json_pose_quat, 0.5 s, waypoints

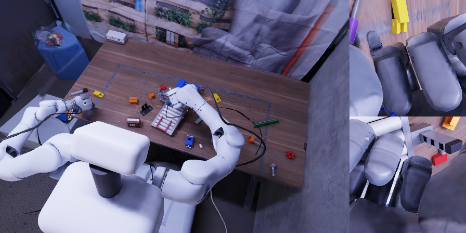R 545 79 135, -5 72 -70, -57 55 61, 67, tips -58 -126 242, -56 -208 241, -19 -135 144, 4 -133 146, 21 -137 140. L 380 531 52, 48 63 -61, 80 -60 0, 46, tips -85 138 217, -84 195 218, -35 142 114, -14 142 110, 7 145 107. Camera -170 -242 1221, 48 18 -86, 34 -94 0
{"right": {"position": [0.545, 0.079, 0.135], "rotation": [0.094, -0.284, 0.876, 0.378], "gripper": 0.067, "thumb": [-0.058, -0.126, 0.242], "index": [-0.056, -0.208, 0.241], "middle": [-0.019, -0.135, 0.144], "ring": [0.004, -0.133, 0.146], "little": [0.021, -0.137, 0.140]}, "left": {"position": [0.380, 0.531, 0.052], "rotation": [0.196, -0.802, -0.402, -0.395], "gripper": 0.046, "thumb": [-0.085, 0.138, 0.217], "index": [-0.084, 0.195, 0.218], "middle": [-0.035, 0.142, 0.114], "ring": [-0.014, 0.142, 0.110], "little": [0.007, 0.145, 0.107]}}

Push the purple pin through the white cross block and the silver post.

{"right": {"rotation": [0.095, -0.284, 0.876, 0.378], "gripper": 0.066, "thumb": [-0.058, -0.125, 0.242]}, "left": {"position": [0.387, 0.527, 0.046], "rotation": [0.195, -0.802, -0.402, -0.396], "gripper": 0.041, "thumb": [-0.084, 0.140, 0.217], "index": [-0.084, 0.194, 0.218]}}
